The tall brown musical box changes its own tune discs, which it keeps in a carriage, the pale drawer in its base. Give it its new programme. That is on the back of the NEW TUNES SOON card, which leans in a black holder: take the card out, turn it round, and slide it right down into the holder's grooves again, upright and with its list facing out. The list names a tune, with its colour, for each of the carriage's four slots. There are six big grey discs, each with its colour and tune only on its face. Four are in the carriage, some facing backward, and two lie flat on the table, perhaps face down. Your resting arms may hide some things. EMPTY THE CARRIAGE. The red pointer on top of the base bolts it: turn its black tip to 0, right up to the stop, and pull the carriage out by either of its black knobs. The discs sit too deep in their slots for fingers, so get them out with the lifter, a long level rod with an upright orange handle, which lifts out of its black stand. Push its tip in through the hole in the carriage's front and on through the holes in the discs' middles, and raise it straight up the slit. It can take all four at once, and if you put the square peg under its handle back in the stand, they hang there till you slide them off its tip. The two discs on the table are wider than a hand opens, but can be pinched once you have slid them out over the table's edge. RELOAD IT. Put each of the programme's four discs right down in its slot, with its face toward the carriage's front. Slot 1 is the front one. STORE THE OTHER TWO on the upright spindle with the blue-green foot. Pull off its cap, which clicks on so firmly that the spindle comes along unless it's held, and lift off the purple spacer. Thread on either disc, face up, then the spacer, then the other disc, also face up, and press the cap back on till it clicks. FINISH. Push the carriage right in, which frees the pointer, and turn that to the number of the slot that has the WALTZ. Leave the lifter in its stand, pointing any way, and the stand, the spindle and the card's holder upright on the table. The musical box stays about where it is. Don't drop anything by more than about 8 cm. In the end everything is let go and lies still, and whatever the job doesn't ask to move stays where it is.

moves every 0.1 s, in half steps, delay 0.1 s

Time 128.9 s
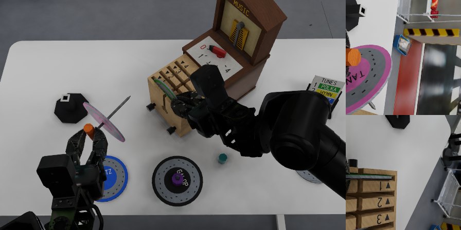C564 R501672345449561561576499565004e599635258 L454663321493537593599494509020e402649198

R504504500
R504504500
R502504500
R502504500
R502504500
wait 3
R502502500500500500514
R502502500500500500512
R500498502502500500510
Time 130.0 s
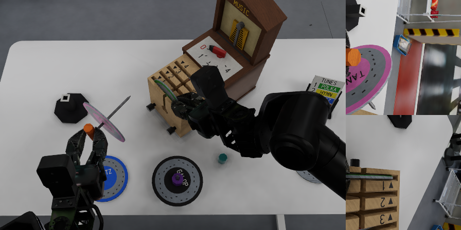C564 R502673345450562560577499564008e599635258 L454663321493537593599494509020e402649198

R496492502
R496492500
R496494500
R496494500
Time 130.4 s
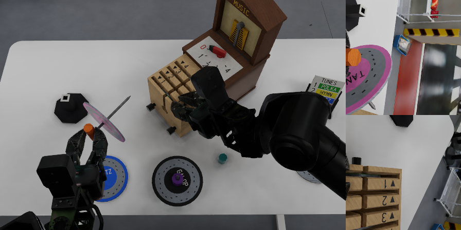C564 R502673345450562561577499564014e599635258 L454663321493537593599494509020e402649198

R496494500
R505468488
R514442477
R501440468506498504500
